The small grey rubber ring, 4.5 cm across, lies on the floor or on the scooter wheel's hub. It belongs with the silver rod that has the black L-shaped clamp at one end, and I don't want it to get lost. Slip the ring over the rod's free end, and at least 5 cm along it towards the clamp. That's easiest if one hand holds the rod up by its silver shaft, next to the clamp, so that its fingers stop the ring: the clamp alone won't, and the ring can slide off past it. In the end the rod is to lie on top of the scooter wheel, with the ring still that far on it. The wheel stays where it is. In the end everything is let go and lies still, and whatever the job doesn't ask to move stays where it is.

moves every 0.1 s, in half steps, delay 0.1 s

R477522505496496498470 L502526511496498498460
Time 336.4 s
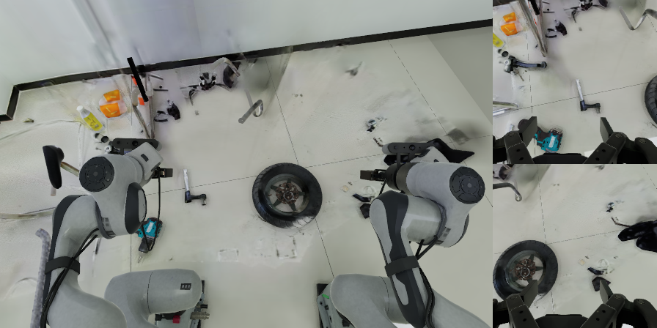C563 R605702342501587549600500498087e584655192 L425705346499589545600502498087e439654197

R456544511489492497470 L506552521490496498460
R418578521482488495471 L510592540485494498461
R388602532478484493487 L513620556480492496477
R369616541475482493500 L517638566475492496493
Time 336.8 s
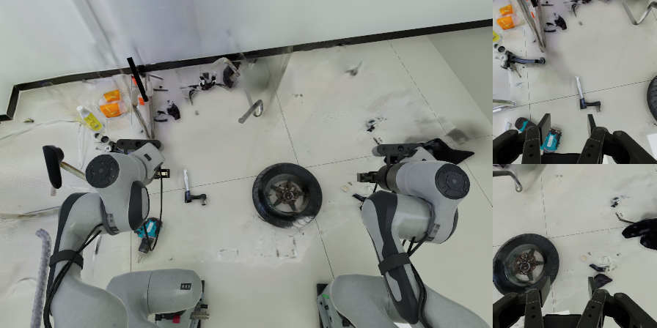C563 R595712343502591541600495505058e585650197 L426717349499592539600501500047e439647206

R364622544473482495500 L521646570472490496500
R362624545470482497500 L524646573472490496500
R362624545470482497500 L525644577473490495500
R364620547470482500500 L525640577473490495500
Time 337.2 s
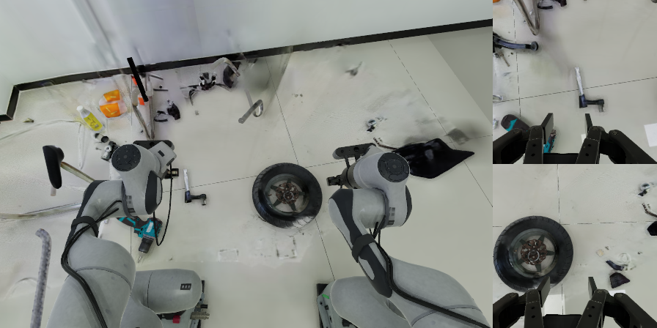C563 R577731347502596528598492517058e587639214 L427739357498597526600501504047e438634229

R362618548470482500500 L525640577472488493500
R365624548469482502500 L524642573472488493500
R369630547469482502500 L522646572473488495500
R383644545470482503500 L521650565475488496500
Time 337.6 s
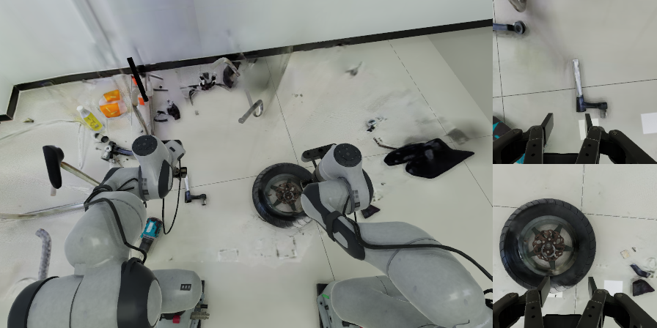C563 R562747351502599516596493528058e586630236 L429758363499599514600500508047e437628255

R396654541470482503500 L520652557475488496500
R425650534476486503500 L518640546480490496500
R446642527480488502500 L514628536483492496500
R469610523490494501500 L512596527492494497500
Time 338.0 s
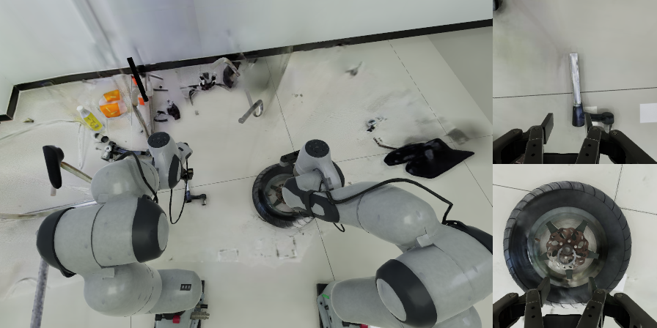C563 R550770353500600502593499537058e583629264 L430780368499600501599501512047e436631281

R481580518 L512570522497494497500
R489540515 L512536519
R495512515 L511512515
R498494515 L512496513
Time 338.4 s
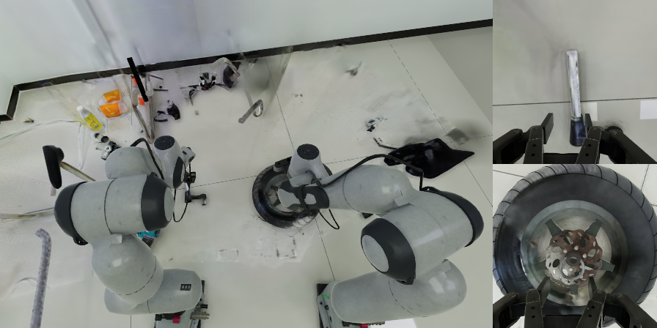C563 R547781354499600498592502539058e582632278 L430790369499600499599501513047e436635293

R499490514 L511492512
R500490511 L512492510
R501492510 L512492508
R501492507 L511494506
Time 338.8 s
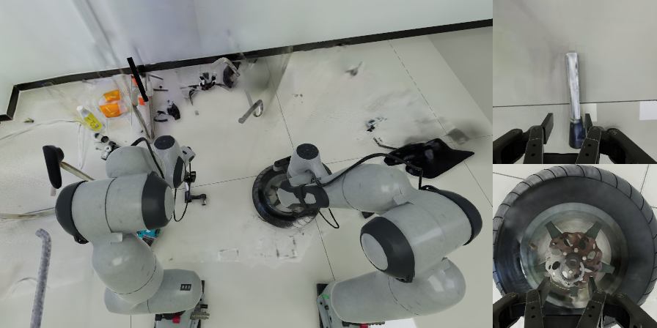C563 R547781355499600499592501538058e582632279 L430789370500600499599500514047e436636293

R501494504 L507494505
R500496500 L504496502
R499496499
R499496499
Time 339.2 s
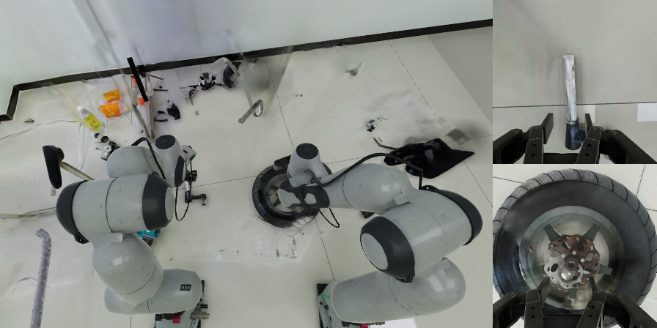C563 R547780356500600500593500538058e582632279 L431789371500600500599500515047e436636293

R500496497
hold
hold
hold
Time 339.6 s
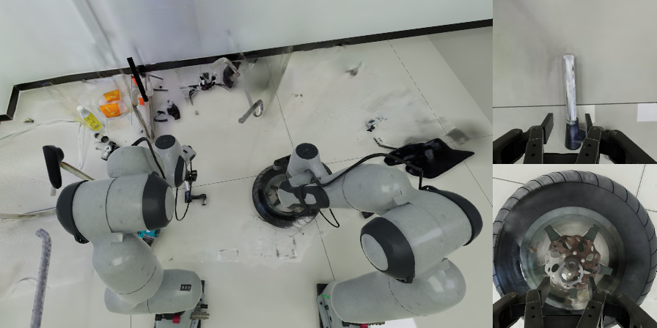C563 R547780356500600501593500538058e582632278 L431789371500600500599500515047e436636293

R502500496
R502502496
R502502496
R502502496
R502502496
R502502496
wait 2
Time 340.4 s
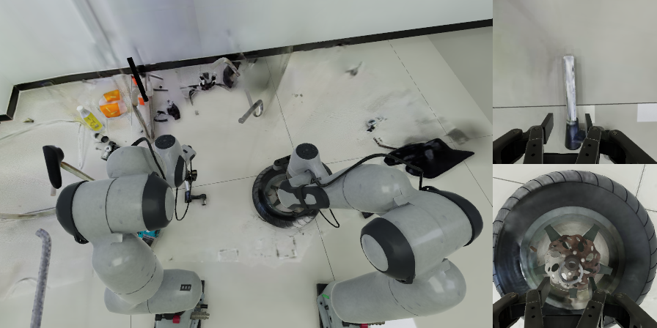C563 R547780356500600500593500538058e582632278 L431789371500600500599500515047e436636293

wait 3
R500504500 L500506497
R500510500 L500512497499498501500
R500514500 L501514499
R499520501 L501518501500496500500
R498524504 L503524503500494500500
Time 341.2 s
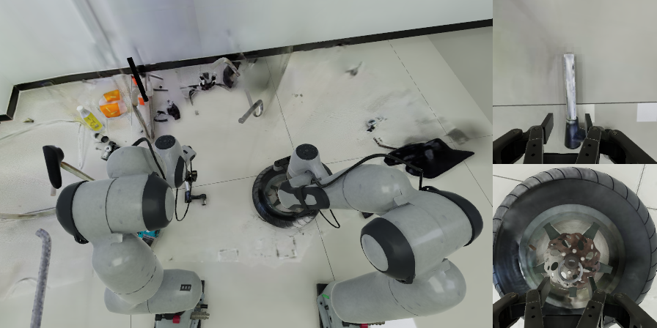C563 R548781355500600500593500538058e582632278 L432789370500600500599500516047e436636293

R497526506 L501526504
R495530507 L503532506
R493534507 L501536507
R491536508 L501538507
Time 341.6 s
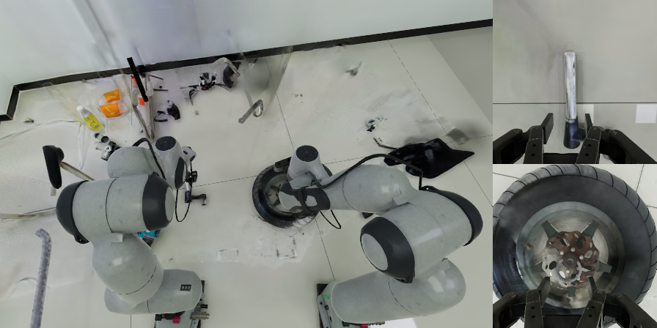C563 R549782355501600500593499538058e582632279 L432790370500600500598500517047e436636294

R491538508 L501540510
R491538508 L501542510
R493534510 L501538510
R493534510 L501536510
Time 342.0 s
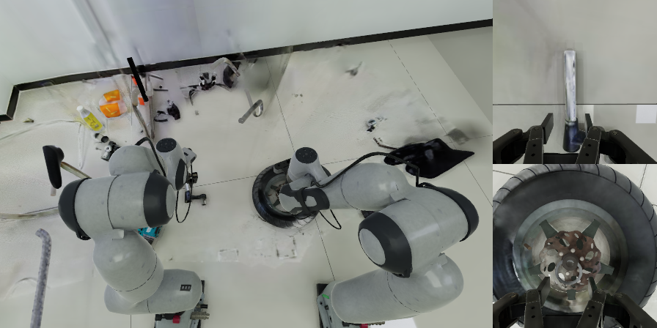C563 R549785355501600500593499538058e581633281 L432793369500600500598500518047e436637296

R491532511 L501536513
R491532511 L501534513
R490530509 L501534513
R490528509 L501532513
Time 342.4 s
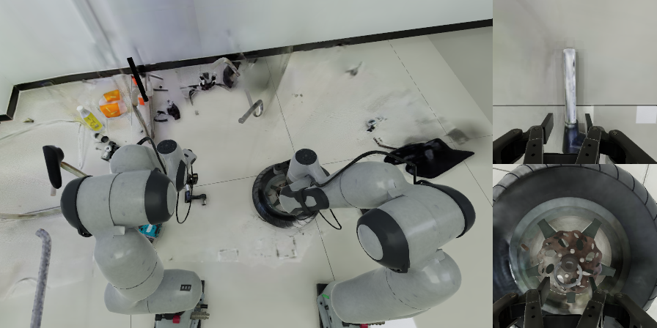C563 R549787354501600500593499538058e581634283 L432795369500600500598500518047e436638297

R491524511 L501528513
R491522511 L501526513
R491518511 L501524516
R491518511 L501522516
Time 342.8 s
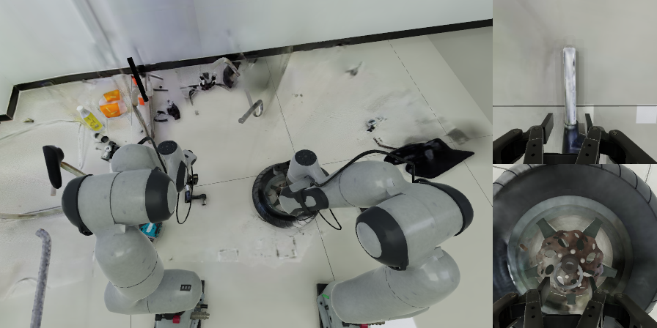C563 R549788354501600500593499538058e581634284 L432795369500600500598500518047e436638298

R491518511 L501522516
R491516511 L501522513
R493512510 L501518513
R495508510 L501510510
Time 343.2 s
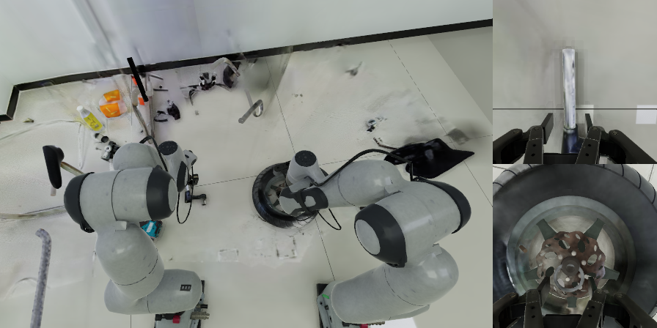C563 R548789355500600500593500538058e581635285 L432798370500600500598500518047e436639300

R497502508 L500502506
R497502508 L499496501
R497502508 L499494499
R497502508 L499494496
